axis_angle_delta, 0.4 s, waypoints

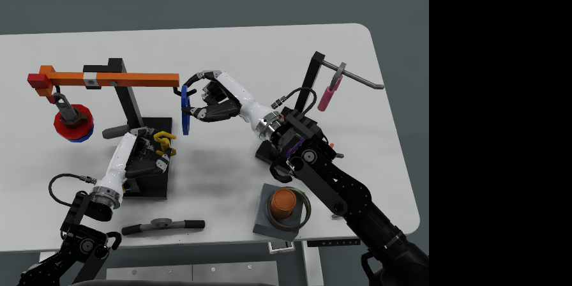R 493 -22 246, 9 97 22, 100 -9 -1, 44, tips -68 108 188, -75 174 204, -73 119 151, -92 124 140, -112 128 130. L 442 23 154, 33 -94 0, 94 33 0, 15, tips 49 118 185, 52 170 194, 53 127 144, 74 131 135, 95 135 126. Camera 82 -48 894, 44 -3 -90, -7 -100 0

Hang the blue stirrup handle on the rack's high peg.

right position: -0.2 -1.8 1.7; rotation: 0.49 -0.61 0.62 0.1; gripper: 0.0; thumb: 0.0 -0.1 0.0
left position: 0.0 0.0 0.0; gripper: 0.0; thumb: 0.0 0.0 0.0; index: 0.0 0.0 0.0; ring: 0.0 0.0 0.0
